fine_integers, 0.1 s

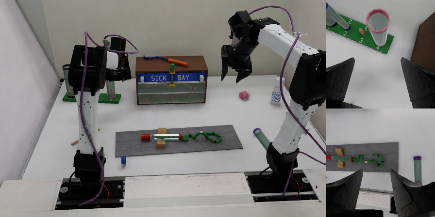R 300 -182 247, 54 15 -83, -1 -98 -19, 53. L 503 270 141, 80 24 -55, 27 -96 -3, 89. Camera -765 120 822, 83 -5 -55, -5 -100 0
30045,-18205,24680,-28450,882,-8269,5322,50319,27045,14060,-26175,-3438,-13961,8861

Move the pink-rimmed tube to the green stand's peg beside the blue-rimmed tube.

30040,-18191,24663,-28450,881,-8267,5422,52162,27195,14598,-25939,-3423,-14651,8872
